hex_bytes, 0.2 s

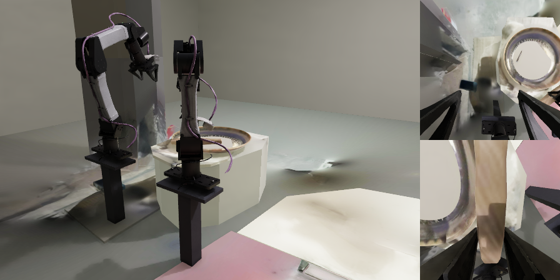R -81 361 1170, -1 100 1, 4 1 -100, 40. L -295 131 1417, 27 87 42, 82 2 -57, 90. Camera 455, 0 30 96, 100 0 0

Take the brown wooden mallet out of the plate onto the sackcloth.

78B8EB8587F4807861FFF800800800800800800000
